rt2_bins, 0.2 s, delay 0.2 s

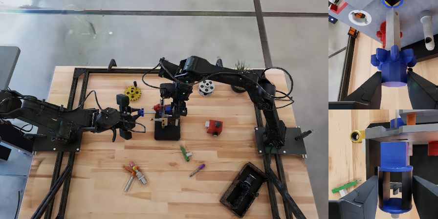R 89 -22 168, -26 25 -93, 96 0 -27, 27. L 88 133 126, 50 -72 -48, -72 -2 -70, 20. Camera -300 14 1030, 41 1 -91, 1 -100 0

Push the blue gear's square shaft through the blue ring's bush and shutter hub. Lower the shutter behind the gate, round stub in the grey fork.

0 128 129 124 128 128 128 255 128 128 128 128 128 128 255
